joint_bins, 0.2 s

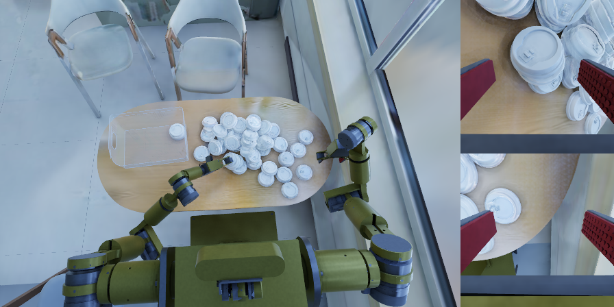R joints -59 84 -107 116 24 -144 -147, 405 -440 140, -2 -1 -100, -4 -100 1, 83. L joints -98 -99 149 -114 3 88 -75, 441 29 75, 38 -48 -79, 17 -80 57, 81. Camera 80 12 1234, 33 -1 -94, -5 -100 -1

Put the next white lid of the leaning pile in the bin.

128 128 128 128 128 128 128 255 125 126 125 141 124 119 130 255
